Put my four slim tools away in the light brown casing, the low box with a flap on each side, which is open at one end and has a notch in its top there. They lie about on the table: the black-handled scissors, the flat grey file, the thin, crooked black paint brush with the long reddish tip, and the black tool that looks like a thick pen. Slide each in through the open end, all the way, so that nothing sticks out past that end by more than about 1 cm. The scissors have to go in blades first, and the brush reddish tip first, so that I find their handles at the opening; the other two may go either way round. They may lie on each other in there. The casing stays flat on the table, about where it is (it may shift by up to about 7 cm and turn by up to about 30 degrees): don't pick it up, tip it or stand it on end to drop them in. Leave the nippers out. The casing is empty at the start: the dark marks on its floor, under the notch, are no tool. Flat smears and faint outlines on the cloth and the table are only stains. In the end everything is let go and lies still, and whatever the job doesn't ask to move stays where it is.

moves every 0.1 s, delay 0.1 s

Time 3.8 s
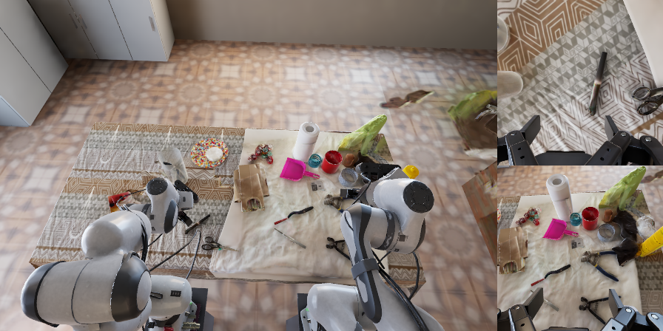C557 R598713362502588547600502493089e574667214 L431788364500600506573504432088e430640277

L508542478493515501500e502502550
L505523489496510500500e502502528
L503509497499506500500
L502501501500504500500
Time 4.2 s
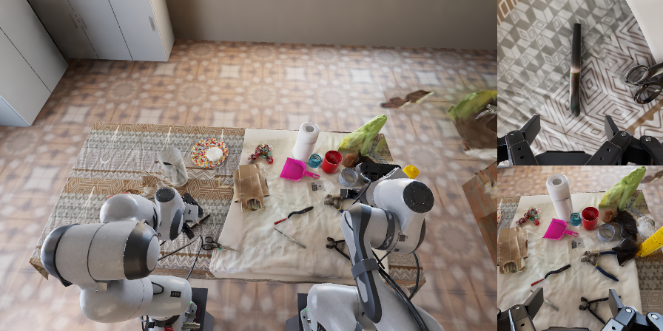C557 R598713362502588547600502493089e574667214 L432799358500600499566499424088e430640291

L501498503
L500497503
L500498503
L500498502
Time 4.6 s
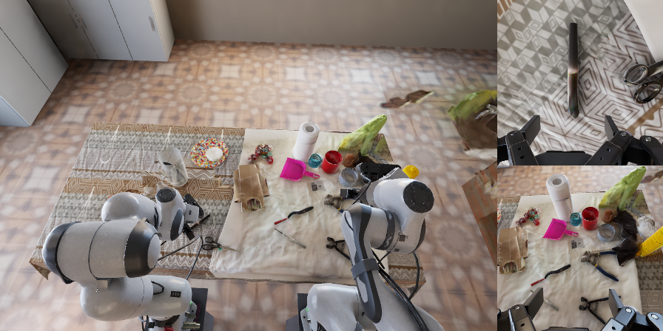C557 R598713362502588547600502493089e574667214 L433799358500600499564500423088e430640292

hold
hold
hold
hold
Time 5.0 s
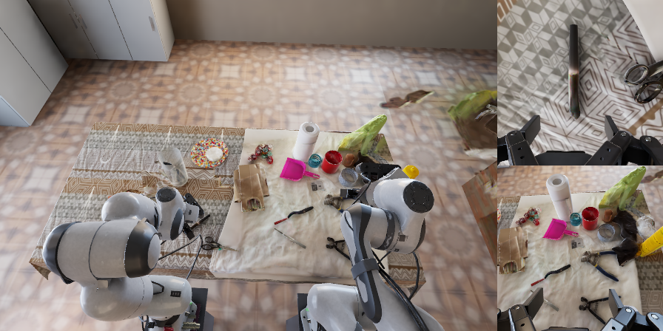C557 R598713362502588547600502493089e574667214 L433799359500600500564500423088e430640292

hold
L502507500500499500460
L503515500500499500460
L503519500500499500461
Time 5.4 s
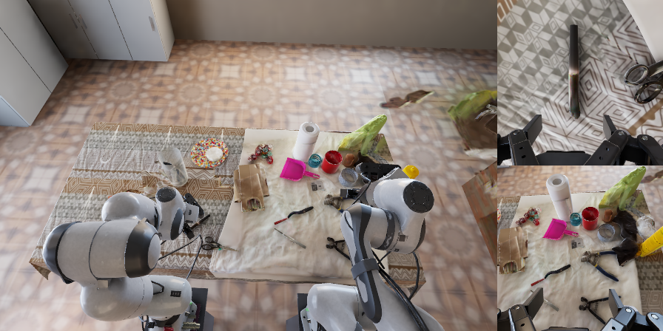C557 R598713362502588547600502493089e574667214 L433799359500600500563500423075e430640293

L502521499500499500471
L501517499499498500481
L501512499499498500490
L501508501
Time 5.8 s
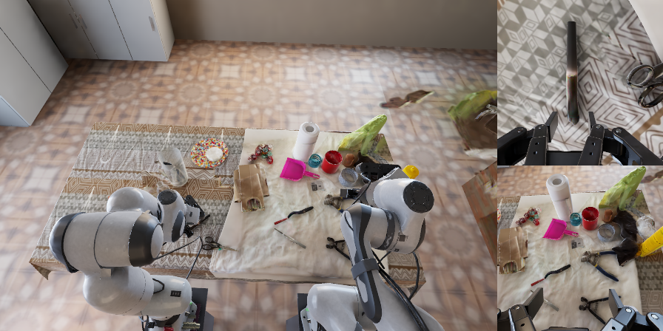C557 R598713362502588547600502493089e574667214 L433804358500600500563500423046e431641298

L501505502
L501504502
L501504501
L501504501500499500460
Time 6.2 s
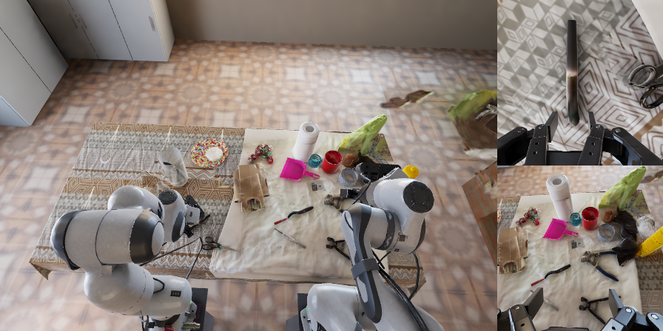C557 R598713362502588547600502493089e574667214 L433804359500600500564500423046e431641300

L501503500500499500460
L501502500500499500460
L501501500500499500468
L501500500500500500477
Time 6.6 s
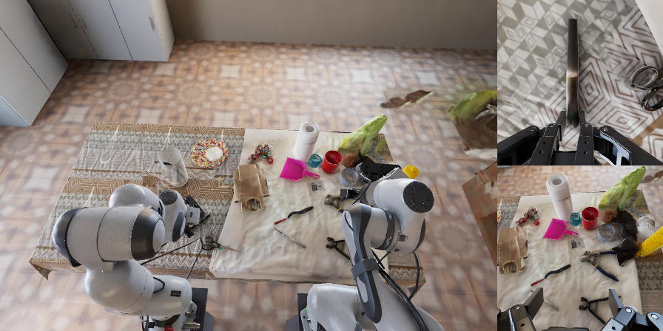C557 R598713362502588547600502493089e574667214 L433805359500600500565500424018e431642301

L501500500500500500482
L501500500500500500482
L501500500500500500482
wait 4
L500486500
L500473500
L501457499
L501444498
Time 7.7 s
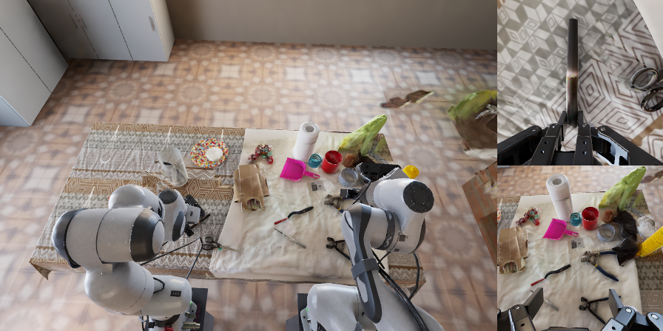C557 R598713362502588547600502493089e574667214 L433802360500600499565499424018e431641296

L516451493501495500490
L531462488501489500490
L540475483500486500490
L544487480499485500490
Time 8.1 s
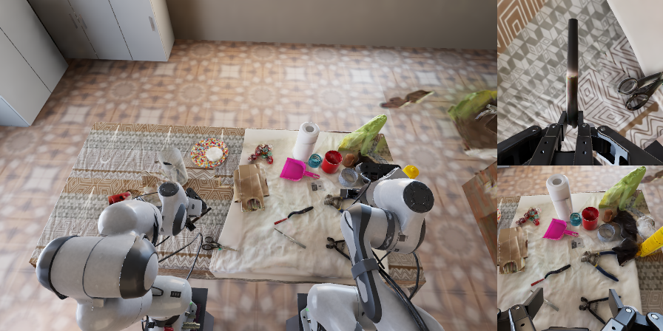C557 R598713362502588547600502493089e574667214 L440791360500600501571501429018e432639282

L544493480499484500490
L544496481499483500490
L531496485499487500490
L531496486499486500490
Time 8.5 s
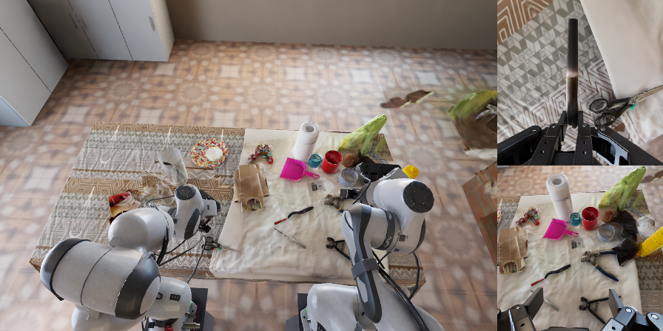C557 R598713362502588547600502493089e574667214 L454790356500600501581501441018e434639278

L534497488499485500490
L541497489499483500490
L534497491499487499490
L536498492498487499490
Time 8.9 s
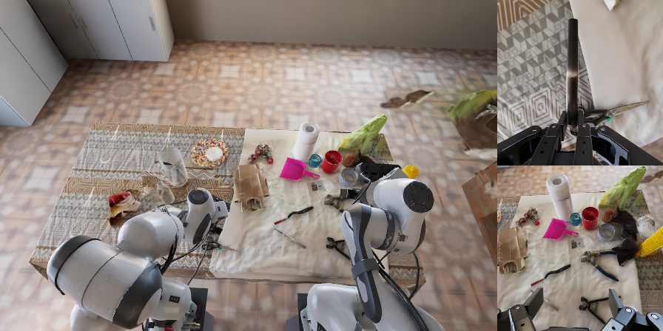C557 R598713362502588547600502493089e574667214 L465790353499600502588501453018e436640278

L538500493498485499490
L543500493498483500490
L536500494498487500490
L538501494498486500490
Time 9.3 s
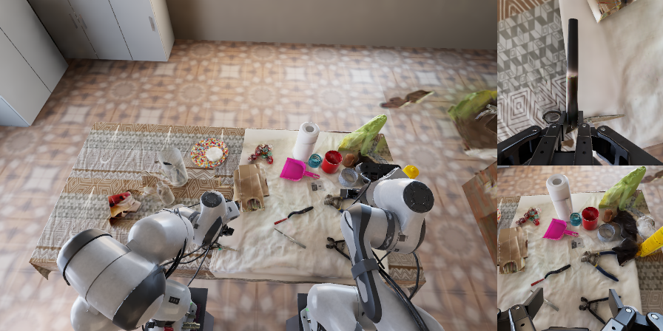C557 R598713362502588547600502493089e574667214 L477790351500600502594501467018e439640280

L539502495498485499490
L544502495498483500490
L536502497498487500490
L536502498499487500490
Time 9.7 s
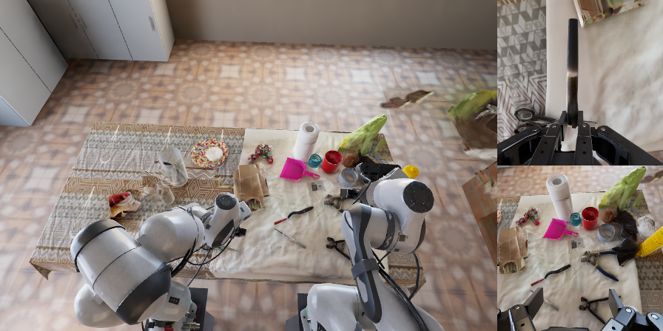C557 R598713362502588547600502493089e574667214 L489791349500600501598500482018e442640284

L535503500499487501490
L534503501499487501490
L531503502499488501490
L522502504499491500490
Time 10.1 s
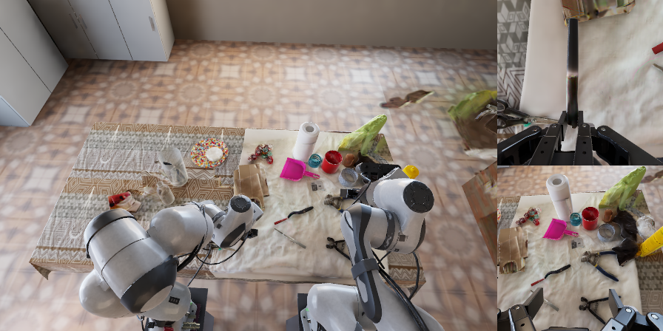C557 R598713362502588547600502493089e574667214 L500792347500600501600500494018e444641289

L516502505499493501490
L512501505499494501490
L511500505500494501490
L509500504500495501490
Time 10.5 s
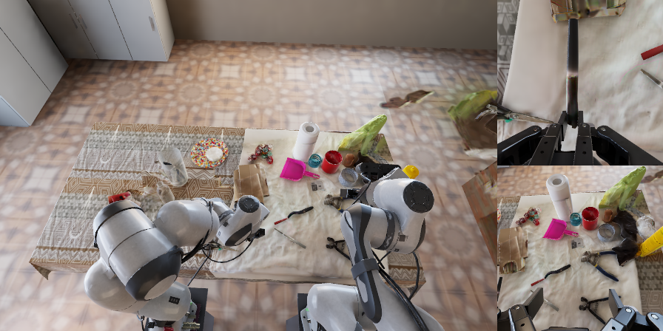C557 R598713362502588547600502493089e574667214 L506793347501600500600499502018e445642294

L508499504500496501490
L507499504500497501490
L507499505500497502490
L507499504500497502490
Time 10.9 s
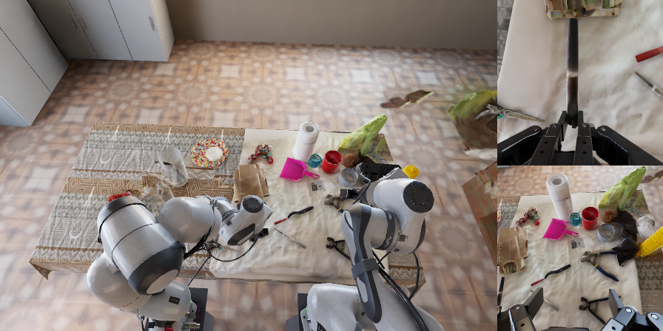C557 R598713362502588547600502493089e574667214 L509793347501600500600499506018e446642297

L504499504
L500499503
L498498503
L496498504
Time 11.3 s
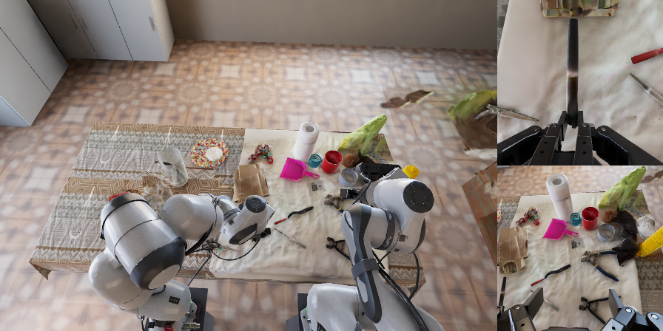C557 R598713362502588547600502493089e574667214 L511794347502600499600498508018e446643298

L496497504
L496497504
L496497504
L496498503
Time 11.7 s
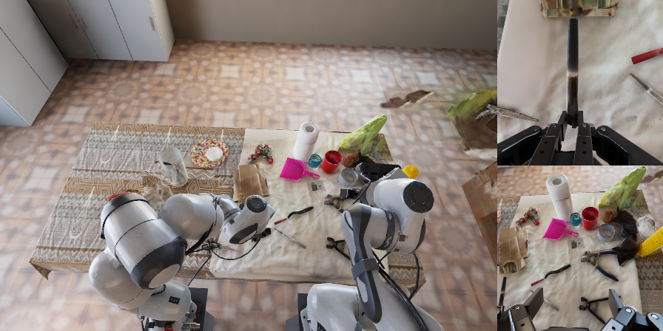C557 R598713362502588547600502493089e574667214 L511793347501600499600500508018e446643299

L496498503
L496499502
L497499502
L498499501
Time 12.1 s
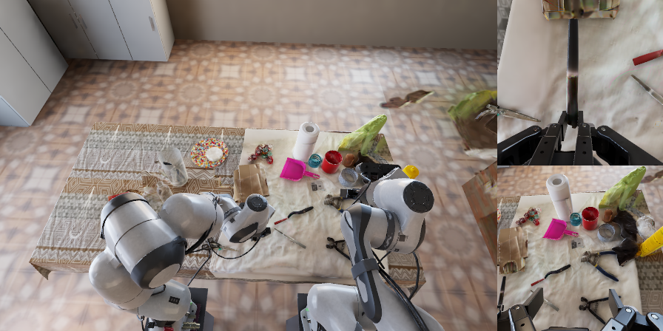C557 R598713362502588547600502493089e574667214 L510793348500600499600500508018e446643299

hold
hold
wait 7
L501512503500499500490
L503525508499497500490
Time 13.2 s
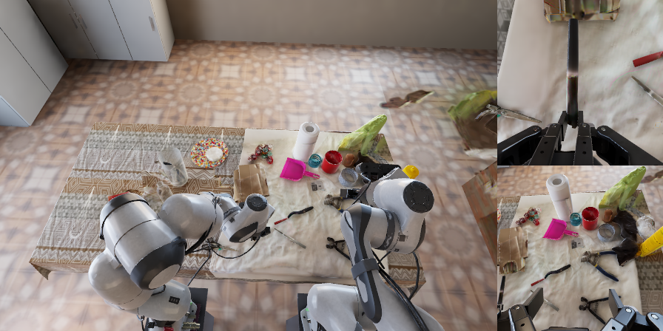C557 R598713362502588547600502493089e574667214 L510793348499600500600501508018e446643300

L505532515498496499490
L510536519496496497490
L513531522496497496490
L514524524497497496490
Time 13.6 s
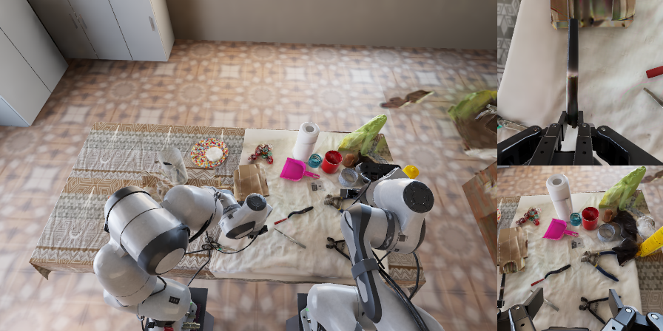C557 R598713362502588547600502493089e574667214 L507799353497600500599503510018e447645307

L513516528498498496490
L512510531499498496490
L505508536499499497490
L498508540
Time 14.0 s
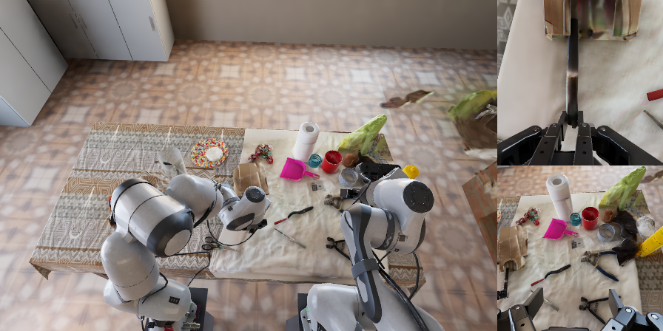C557 R598713362502588547600502493089e574667214 L508801362499600500599501513018e447648315

L496509531498501498490
L491510532498502499490
L488510534497502499490
L490510529497502499490
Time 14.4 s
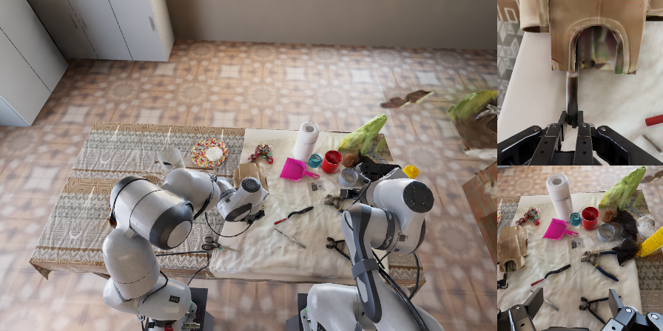C557 R598713362502588547600502493089e574667214 L504801372499600500599501513018e445650318

L494510527498501499490
L498511525
L502511517
L504511510
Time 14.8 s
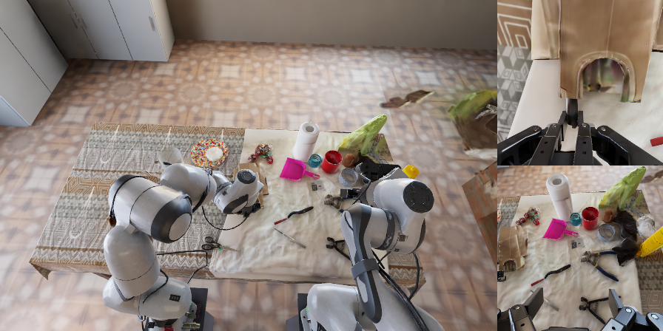C557 R598713362502588547600502493089e574667214 L501801380499600500599501513018e444651321

L504511504498502499514
L504511502498502499514
L503510501498502499514
L503509501498501499506
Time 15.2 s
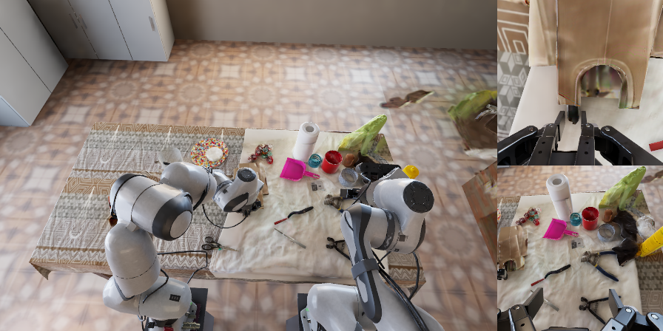C557 R598713362502588547600502493089e574667214 L502802381500600500599500512032e444652323

L502507501
L502504501
hold
hold
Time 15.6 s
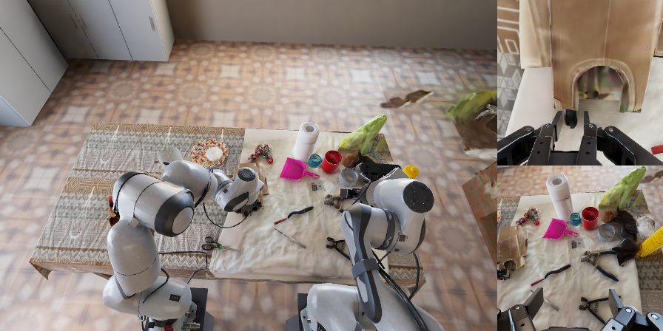C557 R598713362502588547600502493089e574667214 L502804381500600498599500512032e445653325

hold
L499498499
L499499499
L501500488
L502501478501500500500
L504501468
L505501461503499500500
